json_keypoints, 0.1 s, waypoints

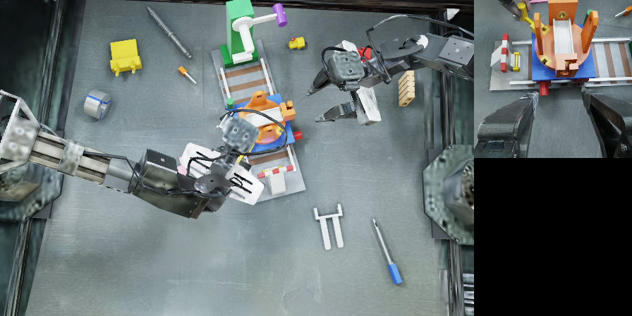R 134 -130 125, -22 71 -67, 95 30 1, 45. L 30 13 84, 52 -28 -81, 46 89 -1, 13. Camera -184 7 948, 25 1 -97, 5 -100 1
{"right": {"points": [159.9, -215.1, 205.9, 102.9, -139.6, 125.2, 165.2, -120.2, 125.8]}, "left": {"points": [-32.6, 46.2, 181.3, 37.5, 27.2, 84.3, 22.3, -1.8, 84.6]}}

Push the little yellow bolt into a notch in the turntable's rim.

{"right": {"points": [164.1, -204.4, 206.7, 107.3, -127.3, 127.3, 170.2, -108.5, 127.7]}, "left": {"points": [-31.6, 44.9, 177.1, 35.4, 20.5, 80.0, 26.0, 2.9, 80.1]}}
